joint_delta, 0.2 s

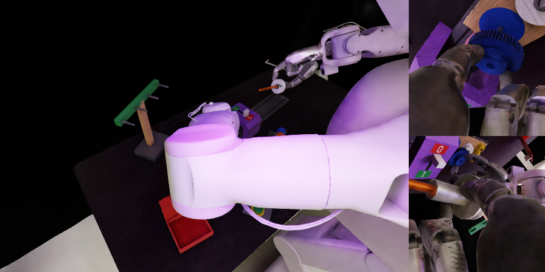R joints 75 -70 7 119 -76 9 -22, 410 -101 214, -3 57 -82, -100 6 7, 14, tips -53 -84 193, -47 -102 193, -28 -77 100, -9 -79 93, 10 -87 83. L joints 84 -44 -20 91 -86 0 -18, 478 111 71, -2 -23 -97, 100 -7 -1, 30, tips -50 77 197, -49 117 198, -23 75 103, -3 77 97, 16 85 87. Camera 59 525 703, 52 -42 -75, -63 -78 -1

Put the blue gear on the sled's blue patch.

R500500500500500500500486t500500500i500500500l500500500 L498500499500499495499470l500500500
